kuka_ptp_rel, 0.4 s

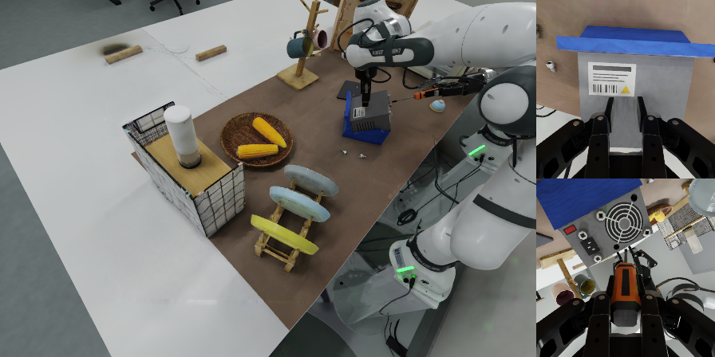R joints 3 -51 56 -162 146 159 101, 327 -33 210, 67 65 -36, -47 75 47, 25. L joints 0 14 -27 -104 -12 105 -54, 488 98 142, -31 -18 -93, 55 -84 -2, 30. Camera 254 958 743, 34 -44 -83, -72 -69 8

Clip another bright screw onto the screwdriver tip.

R: PTP_REL {A1 -10.53, A2 3.41, A3 -2.34, A4 -2.29, A5 -0.30, A6 -20.56, A7 -8.74}
R: GRIP(0.3)
L: PTP_REL {A1 1.77, A2 -7.49, A3 0.90, A4 -8.94, A5 0.69, A6 4.03, A7 11.28}
